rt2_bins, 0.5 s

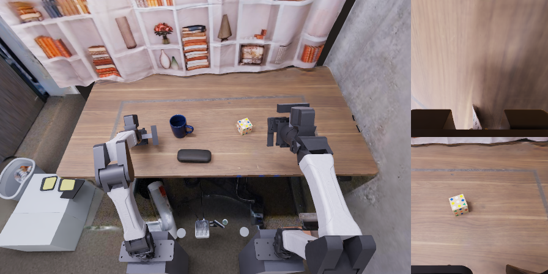R 338 -251 235, 75 1 -66, 2 -100 0, 74. L 495 411 20, 51 23 -83, -83 -12 -55, 14. Camera -105 7 913, 56 2 -83, -1 -100 -3

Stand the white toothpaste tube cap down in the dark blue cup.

0 128 128 128 128 128 128 1 128 129 128 129 128 128 222
